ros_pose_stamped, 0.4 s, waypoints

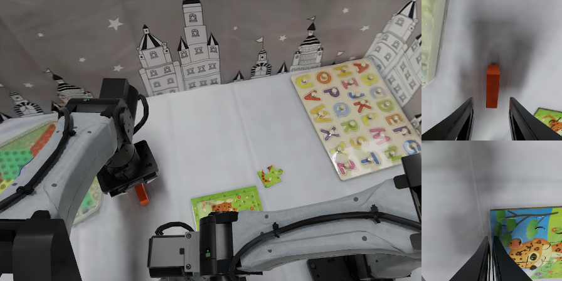R 63 34 29, 0 -1 -100, 100 -6 0, 6. L 253 159 60, -2 1 -100, 20 -98 -1, 41. Camera 7 67 684, 43 -11 -90, -25 -97 0
right_pose: {position: {x: 0.0630, y: 0.0343, z: 0.0288}, orientation: {x: 0.730, y: 0.684, z: -0.003, w: 0.006}}
right_gripper: {position: 0.0064}
left_pose: {position: {x: 0.2532, y: 0.1594, z: 0.0597}, orientation: {x: -0.995, y: -0.103, z: 0.010, w: 0.004}}
left_gripper: {position: 0.0409}

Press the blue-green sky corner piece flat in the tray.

right_pose: {position: {x: 0.0635, y: 0.0335, z: 0.0327}, orientation: {x: 0.729, y: 0.684, z: -0.006, w: 0.005}}
right_gripper: {position: 0.0051}
left_pose: {position: {x: 0.2538, y: 0.1592, z: 0.0599}, orientation: {x: -0.995, y: -0.099, z: 0.011, w: 0.001}}
left_gripper: {position: 0.0400}
